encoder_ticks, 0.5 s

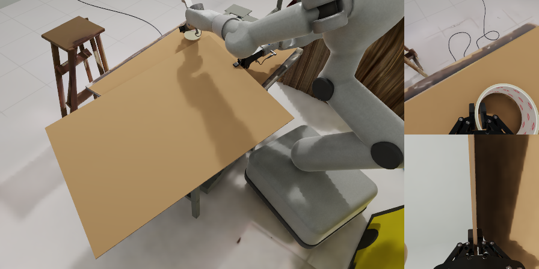R joints 30 3 -70 -69 110 28 5, 290 297 87, -2 99 -16, 6 -16 -99, 5. L joints -53 25 44 -37 -43 31 -9, 702 311 46, 71 -11 -69, -16 -99 0, 8. Camera -532 996 913, 54 -34 -77, -54 -84 0
2385,2080,1246,1259,3297,2372,2109,5,1449,2329,2550,1630,1561,2403,1948,8

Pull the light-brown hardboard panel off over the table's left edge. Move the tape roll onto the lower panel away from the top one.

2397,2072,1224,1274,3307,2383,2116,1,1447,2322,2553,1644,1564,2397,1945,32
